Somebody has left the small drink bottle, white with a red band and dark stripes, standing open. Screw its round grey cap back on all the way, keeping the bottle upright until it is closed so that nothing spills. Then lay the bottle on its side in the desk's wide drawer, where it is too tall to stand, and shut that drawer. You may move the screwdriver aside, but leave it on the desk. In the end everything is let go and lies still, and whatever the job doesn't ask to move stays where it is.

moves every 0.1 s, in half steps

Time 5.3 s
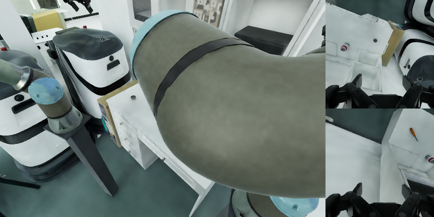C544 R633549364522588542409503541088 L405550471522588543410501543088

R493510505498498501500
R473536519494494502500
R445574536491488504500
R415606547487484505500
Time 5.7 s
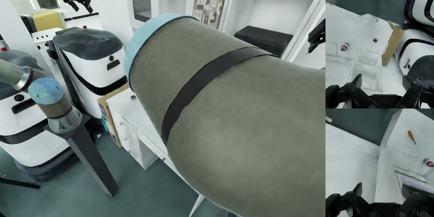C544 R626558369518590540407503536088 L405550471522588543410501543088

R392628548484480504500
R376634541481480501500
R371632528482480498500
R380618516486482497500
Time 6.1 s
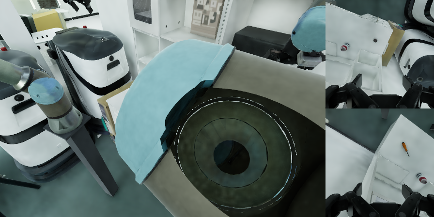C544 R604582375513594532403506524088 L405550471522588543410501543088

R401594504490484495500
R437560498492490497500
R473526497497496497500
R494508500
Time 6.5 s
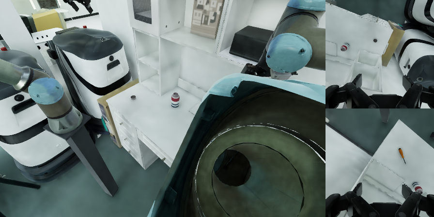C544 R594592375514595529402509518088 L405550471522588543410501543088

hold
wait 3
R499502503498498501500
R498506511497492499500
R494514524494484496500
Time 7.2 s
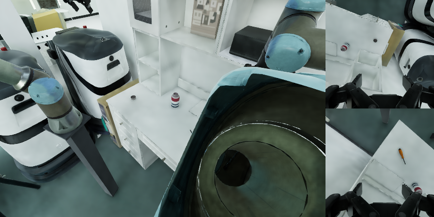C544 R593593377513595528402509515088 L405550471522588543410501543088

R488524537490476491500
R478534549485468489500
R470546561484460487500
R459558571482452486500
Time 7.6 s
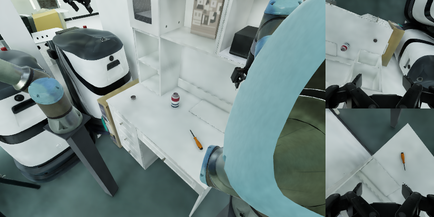C544 R589600386515596522402517492088 L405550471522588543410501543088

R444574579480446482500
R427588583477440479500
R407604582477436474500
R389618579477432474500
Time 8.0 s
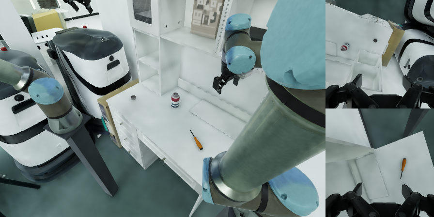C544 R575617401521596516415526453088 L405550471522588543410501543088

R370632569477428472500
R356646555476426471500
R343660536477424468500
R334670514478422465500
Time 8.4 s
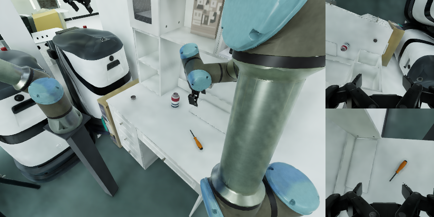C544 R548644410533593514453529417088 L405550471522588543410501543088

R332676491480422465500
R335680465482422464500
R343682442485426465500
R357678422486428464500
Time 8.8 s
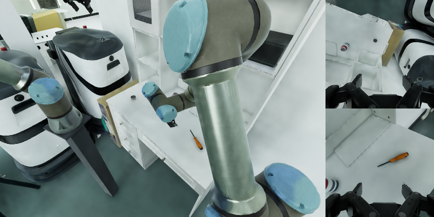C544 R518678403545586523505524403088 L405550471522588543410501543088

R375670407486432464500
R394660397489434466500
R416648393492440467500
R436634394493446471500
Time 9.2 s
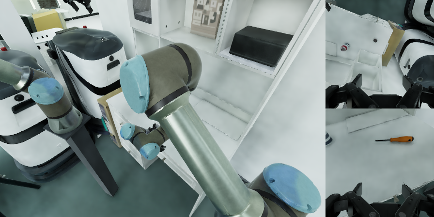C544 R499707384550578538547512413088 L405550471522588543410501543088

R453616400494452474500
R468596411496460478500
R480576426499466481500
R488556447499476485500
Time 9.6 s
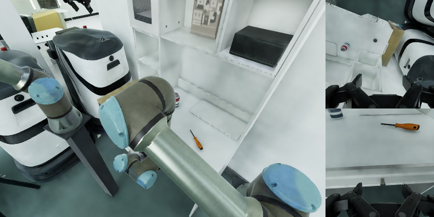C544 R493724368550572549568502427088 L405550471522588543410501543088

R494534468499486492500
R498514488499494496500
R499502498
R500500500
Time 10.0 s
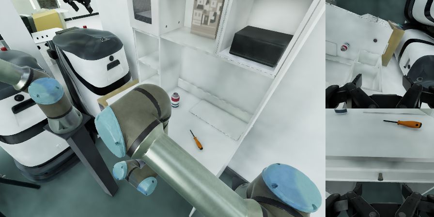C544 R493726366549571550572500430088 L405550471522588543410501543088

hold
hold
R506510504500500500460
R511518511500500500460
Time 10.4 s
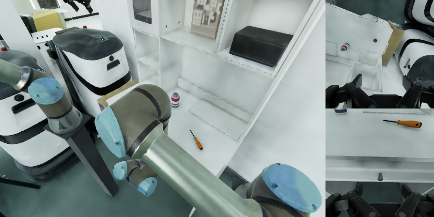C544 R493727366549571550572500430079 L405550471522588543410501543088

R515526516500500500460
R513522517500500500474
R512524515500500500488
R513522517
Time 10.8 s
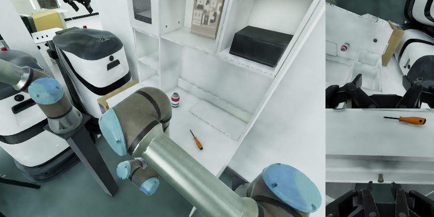C544 R496732369549571551572500430045 L405550471522588543410501543088

R515524516
R514520514
R511520513
R511516513
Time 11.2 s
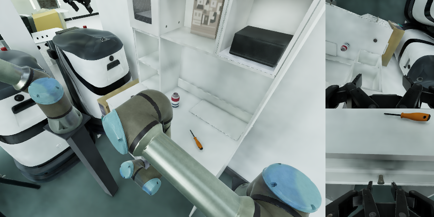C544 R498735371549571551572500430045 L405550471522588543410501543088

R509516512
R508514510
R507514508
R507510508
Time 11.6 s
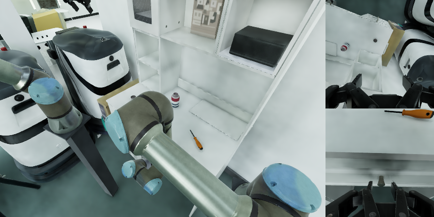C544 R499738373549571551572500430045 L405550471522588543410501543088

R505508507
R505508507
R507508506
R507508506
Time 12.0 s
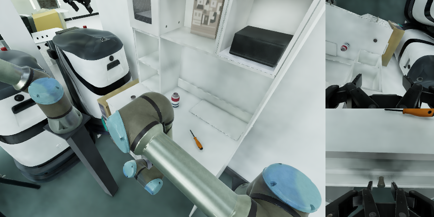C544 R500739374549571551572500430045 L405550471522588543410501543088

R505506507
R505506507
R504506505
R504506505
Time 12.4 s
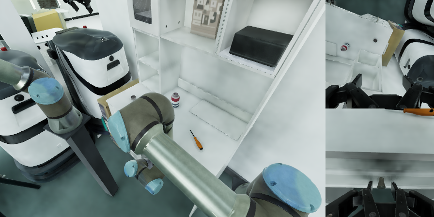C544 R501740374549571551572500430045 L405550471522588543410501543088

R501504504
R502504506
R503504503
R504504505
